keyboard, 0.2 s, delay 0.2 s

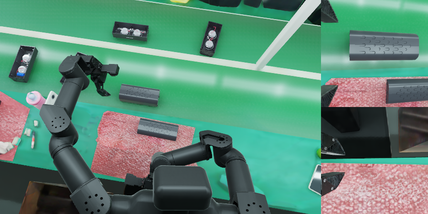R -33 1275 51, -10 100 2, 20 0 98, 35. L -236 1148 530, 33 94 -5, -16 0 -99, 108. Camera 1315, 1 94 34, 100 -1 0

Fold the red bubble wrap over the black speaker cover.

R> x1 L> x1
